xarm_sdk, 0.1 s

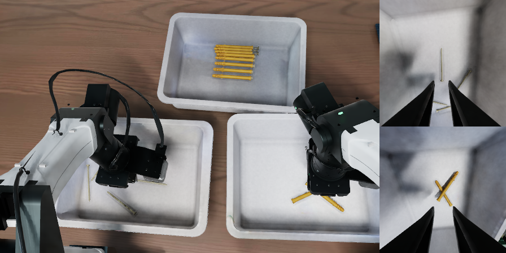R 210 -155 85, -5 -5 -100, -100 1 5, 33. L 212 224 61, -4 -17 -98, -99 10 2, 25. Camera -5 10 873, 37 12 -92, 8 -99 -10
right.set_servo_cartesian([210.2, -155.4, 84.8, 176.9, -2.8, -90.7])
right.set_gripper_position(307)
left.set_servo_cartesian([211.8, 223.7, 61.2, 178.8, -10.2, -95.7])
left.set_gripper_position(237)

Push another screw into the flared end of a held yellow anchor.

right.set_servo_cartesian([207.1, -156.0, 83.0, 179.1, -1.5, -92.3])
right.set_gripper_position(314)
left.set_servo_cartesian([211.8, 223.7, 61.2, 178.8, -10.2, -95.8])
left.set_gripper_position(229)
